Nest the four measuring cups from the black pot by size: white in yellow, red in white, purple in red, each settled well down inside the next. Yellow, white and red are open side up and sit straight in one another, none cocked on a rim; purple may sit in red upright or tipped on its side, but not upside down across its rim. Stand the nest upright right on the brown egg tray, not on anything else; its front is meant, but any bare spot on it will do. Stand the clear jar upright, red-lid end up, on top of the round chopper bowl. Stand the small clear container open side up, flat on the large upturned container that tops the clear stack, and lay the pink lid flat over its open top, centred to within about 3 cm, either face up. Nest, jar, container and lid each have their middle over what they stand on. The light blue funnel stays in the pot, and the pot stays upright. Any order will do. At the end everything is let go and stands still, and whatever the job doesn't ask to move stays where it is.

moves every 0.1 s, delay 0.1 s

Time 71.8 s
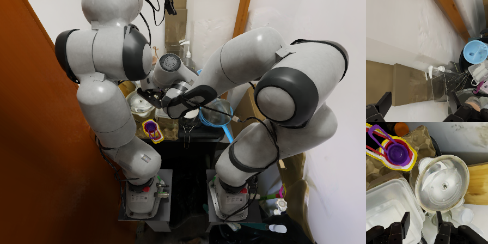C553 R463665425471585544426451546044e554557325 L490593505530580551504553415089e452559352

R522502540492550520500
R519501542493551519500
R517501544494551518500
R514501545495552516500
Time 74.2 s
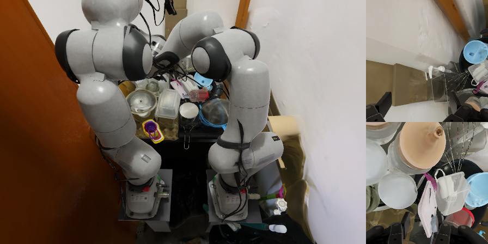C553 R477681473536589527588458521044e528573373 L490593505530580551504553415089e452559352

R500494497502503499500
R500494497502503499500
R500494497502503499500
R501494497502503499500
R501495497
R501495497
R502496497
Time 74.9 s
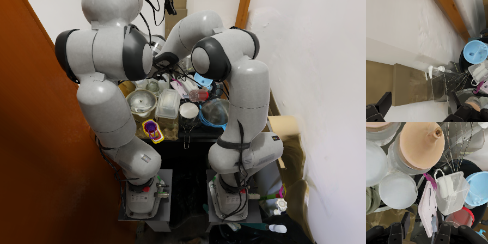C553 R477680473537589528589458519044e528573373 L490593505530580551504553415089e452559352

R502496498
R502496498
R502496498
R502496498
R502496497
R502496497
R501497497
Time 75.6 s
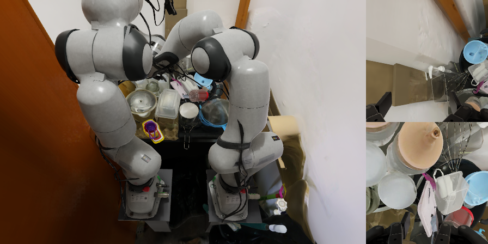C553 R477680473537589528589457518044e528573373 L490593505530580551504553415089e452559352

R501497498
R501497498
R501497498
R501497498
R502501499
R503504500
R506511502
R508518504
R510524505
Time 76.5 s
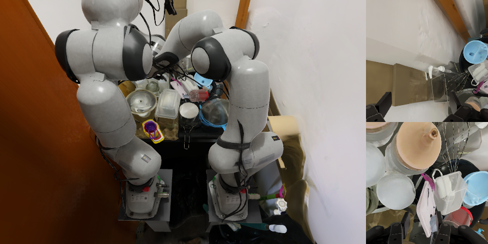C553 R478680473538588528588456518044e528573373 L490593505530580551504553415089e452559352

R508527506
R506526506
R503521505
R502518505
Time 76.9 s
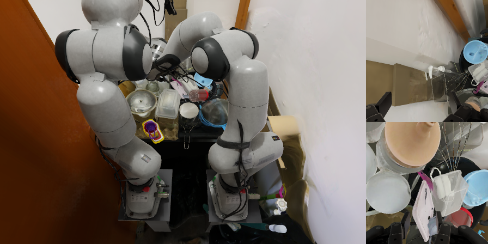C553 R481685474539588528588455517044e528574375 L490593505530580551504553415089e452559352

R501516505
R502516505
R502517505
R503518505
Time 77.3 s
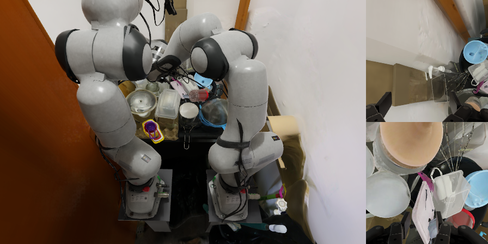C553 R482687475539588528588455517044e528575376 L490593505530580551504553415089e452559352

R502517504
R501514503
R500512502
R500510502
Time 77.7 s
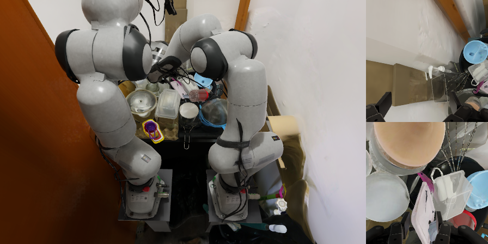C553 R482689476539588528588455517044e528576377 L490593505530580551504553415089e452559352

R500509502
R500508502
R501506501
R500503501
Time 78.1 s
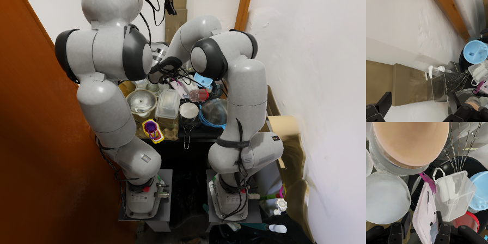C553 R482691476538588528588456518044e528576377 L490593505530580551504553415089e452559352

hold
hold
R499500500500500501460
R499500500500500501460
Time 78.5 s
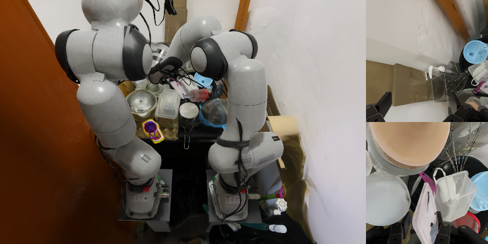C553 R483691476538588528588457518044e528577378 L490593505530580551504553415089e452559352

R499500499500500501460
R500500499500500500473
R500500499500500500489
R499500498500501501492
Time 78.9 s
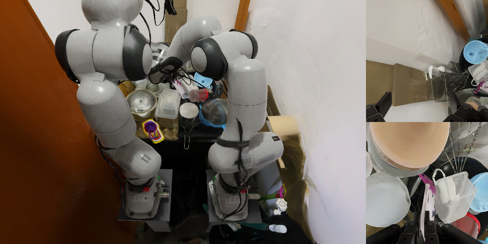C553 R482691477537588528588457518009e528577378 L490593505530580551504553415089e452559352

R499500498500501501492
R499500498500501501492
R499501498
R499501497
R499501497
R499501497
R499501497
R499501497
R499501497
R499501497
R499501497
R499501497
R499501497
R499501497
R499501497
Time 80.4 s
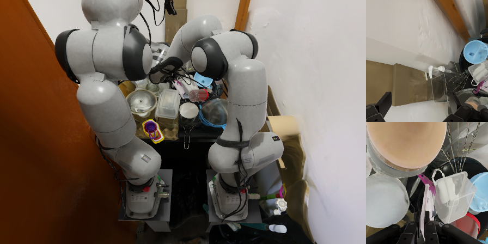C553 R483691477537588529589457517009e529576378 L490593505530580551504553415089e452559352

R499501497
R498501497
R498496497
R497492496
R496478495
R495465494
R499449493
R503437492
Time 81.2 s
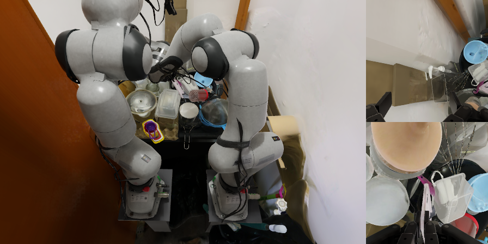C553 R482689477537588530589457517008e529576377 L490593505530580551504553415089e452559352

R507431492497499499493
R513428495496498498493
R522433494495498508493
R527438492493499519493
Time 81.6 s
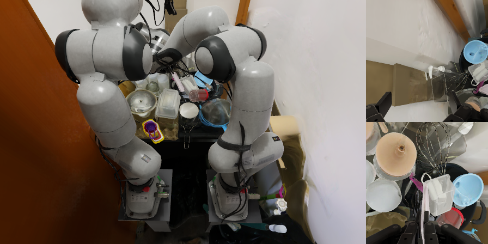C553 R482672476536588531590458514007e530570369 L490593505530580551504553415089e452559352

R533455490492499529493
R536468488494499534493
R535480485495499535493
R531486483496499533493
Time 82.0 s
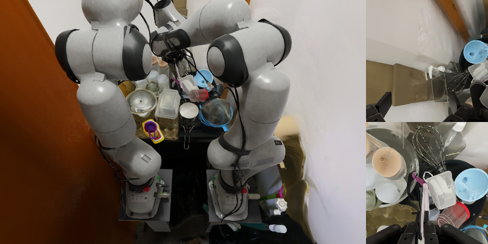C553 R489659474506597523599491513007e539562356 L490593505530580551504553415089e452559352

R527488482497499533493
R523486484497498533493
R522484484498498536493
R522482486498498539493
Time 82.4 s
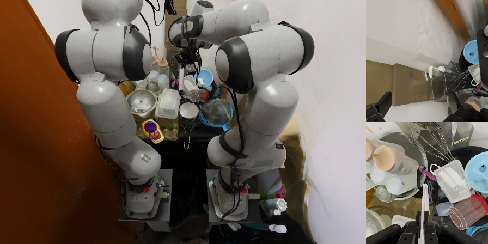C553 R498658469471594518596528508007e543559347 L490593505530580551504553415089e452559352

R522480483497497544493
R521478481497496548493
R518477480497494552493
R516477481499492554494
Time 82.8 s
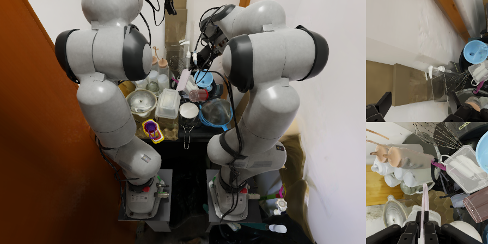C553 R507657462433573514574567501007e547559345 L490593505530580551504553415089e452559352

R507484480500486553493
R499491479501480552494
R480505476504473545494
R465514475507468539494
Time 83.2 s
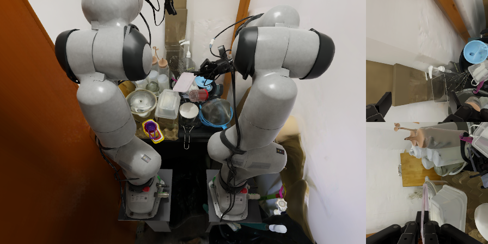C553 R511656449405532501532595500007e555562355 L490593505530580551504553415089e452559352

R453518483509475528494
R448519489509482518494
R458510495509489510494
R468498499509494507494
